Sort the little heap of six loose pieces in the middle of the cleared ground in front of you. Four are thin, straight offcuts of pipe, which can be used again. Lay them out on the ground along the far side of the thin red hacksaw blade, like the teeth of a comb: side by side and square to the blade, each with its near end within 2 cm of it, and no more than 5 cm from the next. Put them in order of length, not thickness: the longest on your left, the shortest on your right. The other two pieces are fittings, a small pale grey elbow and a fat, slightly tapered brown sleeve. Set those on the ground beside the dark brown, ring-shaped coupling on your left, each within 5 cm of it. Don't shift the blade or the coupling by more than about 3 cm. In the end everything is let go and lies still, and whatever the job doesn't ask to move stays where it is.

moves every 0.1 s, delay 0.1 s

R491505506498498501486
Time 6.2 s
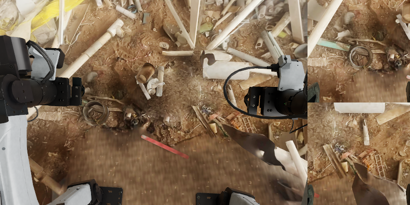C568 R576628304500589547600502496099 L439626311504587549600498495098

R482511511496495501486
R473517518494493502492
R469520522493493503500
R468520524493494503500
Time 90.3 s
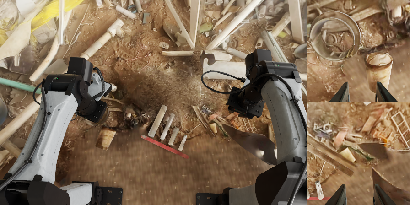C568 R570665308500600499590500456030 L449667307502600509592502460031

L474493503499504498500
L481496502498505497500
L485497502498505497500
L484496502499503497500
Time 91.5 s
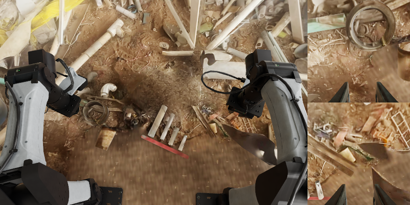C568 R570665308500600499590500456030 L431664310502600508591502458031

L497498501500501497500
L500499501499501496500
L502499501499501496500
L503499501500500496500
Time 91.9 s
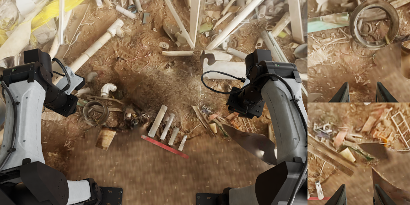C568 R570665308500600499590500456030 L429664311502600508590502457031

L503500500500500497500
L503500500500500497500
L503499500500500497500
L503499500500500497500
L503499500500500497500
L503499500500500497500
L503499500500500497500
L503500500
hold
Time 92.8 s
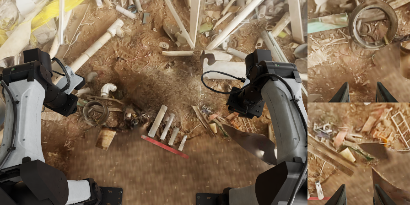C568 R570665308500600499590500456030 L430664311503600508590501457031

hold
hold
hold
hold
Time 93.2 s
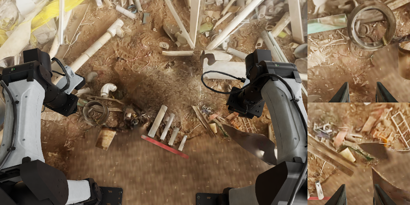C568 R570665308500600499590500456030 L430663311504600508590500457031

hold
hold
hold
hold
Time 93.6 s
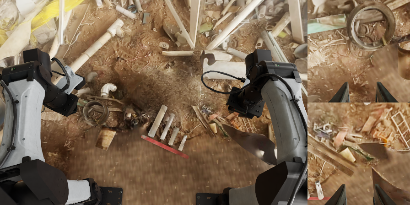C568 R570665308500600499590500456030 L430664311505600508590499457031

hold
hold
hold
hold
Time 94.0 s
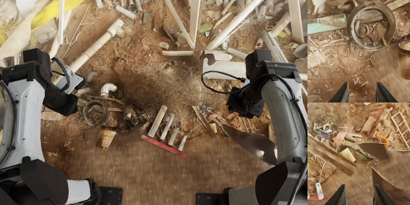C568 R570665308500600499590500456030 L430664311505600508590499457031

hold
hold
hold
hold
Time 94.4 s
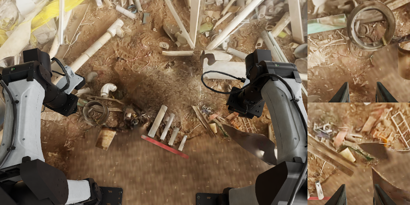C568 R570665308500600499590500456030 L430664311505600508590499457031

done
